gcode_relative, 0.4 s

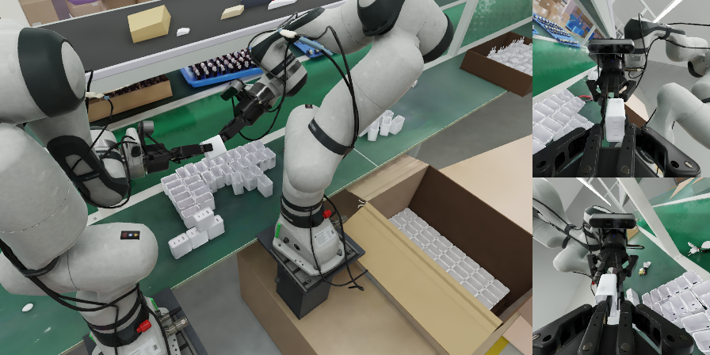R 261 -150 242, -24 93 -29, 74 -2 -67, 18. L 250 -112 252, -17 -98 -14, -74 3 67, 32. Camera -465 197 901, 57 -41 -71, -58 -81 0

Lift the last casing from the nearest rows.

T1 G91 G1 X-0.7 Y-42.7 Z2.2 A-2.5 B1.1 C-1.2 S17.8
T2 G91 G1 X0.0 Y1.4 Z0.3 A2.3 B-0.7 C-0.9 S0.0
